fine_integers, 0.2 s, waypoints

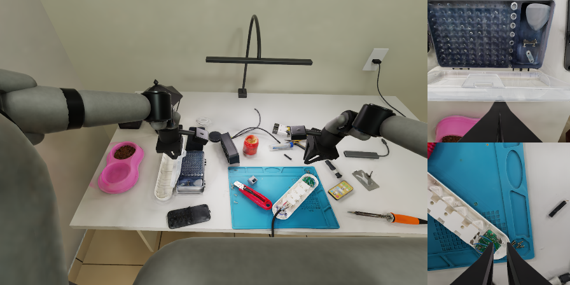R 490 -249 107, 0 26 -97, 99 -14 -4, 13. L 487 179 124, 0 0 -100, -100 -1 0, 0. Base. Camera 61 60 639, 69 -1 -73, 0 -100 1
48975,-24924,10669,-22189,-19170,-2549,1287,48678,17939,12405,22366,-22047,37,0,0,0,0

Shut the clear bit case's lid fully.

48975,-24926,10668,-22184,-19190,-2549,1400,48621,16108,12062,22395,-22032,-27,0,-8,0,-1
